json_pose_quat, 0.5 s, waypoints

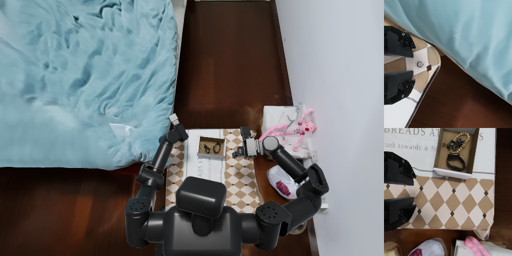R 396 -235 176, 13 5 -99, 7 -100 -4, 23. L 579 155 50, 32 18 -93, 50 -87 1, 25. Camera 5 27 1445, 41 2 -91, 2 -100 -1
{"right": {"position": [0.396, -0.235, 0.176], "rotation": [0.023, -0.997, -0.036, -0.065], "gripper": 0.023}, "left": {"position": [0.579, 0.155, 0.050], "rotation": [0.045, -0.948, -0.256, -0.182], "gripper": 0.025}}

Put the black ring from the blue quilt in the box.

{"right": {"position": [0.396, -0.234, 0.176], "rotation": [0.022, -0.997, -0.036, -0.065]}, "left": {"position": [0.584, 0.157, 0.048], "rotation": [0.047, -0.948, -0.255, -0.182]}}
